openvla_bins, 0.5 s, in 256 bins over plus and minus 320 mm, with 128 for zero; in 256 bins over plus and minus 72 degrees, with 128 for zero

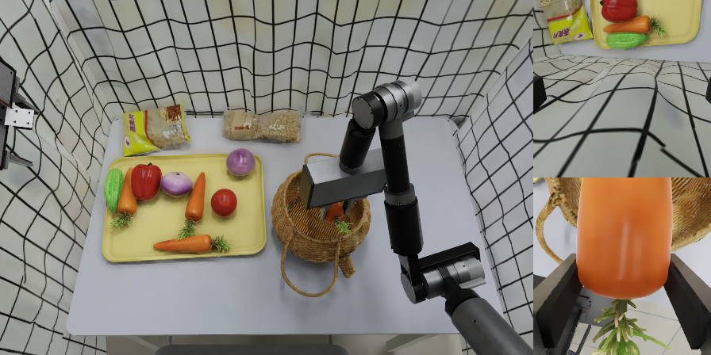R 137 71 817, -2 57 82, 96 -21 17, 38. L -390 -68 654, 2 21 98, 0 98 -21, 82. Camera 981, 0 -49 -87

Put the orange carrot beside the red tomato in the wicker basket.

122 135 173 110 132 129 69 128 128 128 128 128 128 255
